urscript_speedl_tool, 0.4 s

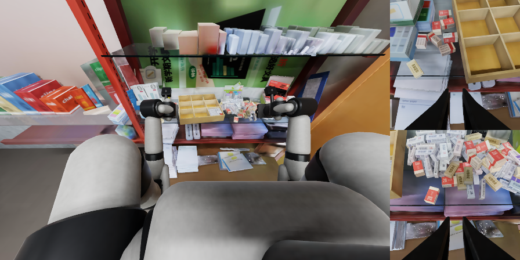R 347 366 486, 0 65 76, 100 -1 0, 15. L -131 368 486, 0 64 77, 100 0 0, 15. Base. Camera 512, 0 72 69, 100 0 0

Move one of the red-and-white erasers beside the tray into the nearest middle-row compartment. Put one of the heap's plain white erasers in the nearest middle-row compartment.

speedl(in_tool([0.000, 0.000, 0.000, 0.00, 0.00, 0.00]), a=5) # right
rq_move(211) # right
speedl(in_tool([0.000, 0.000, 0.000, 0.00, 0.00, 0.00]), a=5) # left
rq_move(209) # left
set_base([0.020, 0.005, -0.004])
